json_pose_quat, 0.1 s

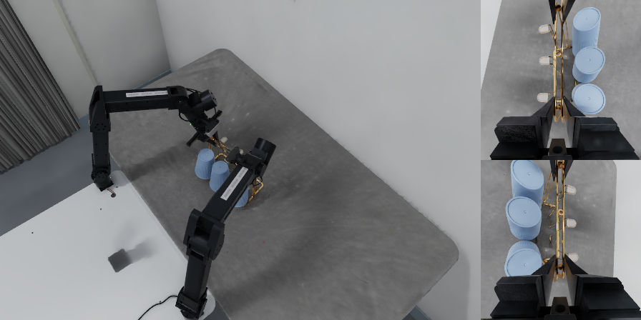R 416 -73 167, 26 46 -85, 92 14 36, 15. L 390 92 165, 25 -39 -89, -97 -15 -20, 14. Camera -14 -563 1224, 34 42 -84, 78 -63 0
{"right": {"position": [0.416, -0.073, 0.167], "rotation": [0.042, -0.595, -0.754, -0.274], "gripper": 0.015}, "left": {"position": [0.390, 0.092, 0.165], "rotation": [0.064, 0.723, -0.649, 0.228], "gripper": 0.014}}

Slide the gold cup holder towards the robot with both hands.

{"right": {"position": [0.368, -0.074, 0.169], "rotation": [0.039, -0.597, -0.753, -0.274], "gripper": 0.004}, "left": {"position": [0.341, 0.093, 0.167], "rotation": [0.059, 0.723, -0.649, 0.229], "gripper": 0.004}}
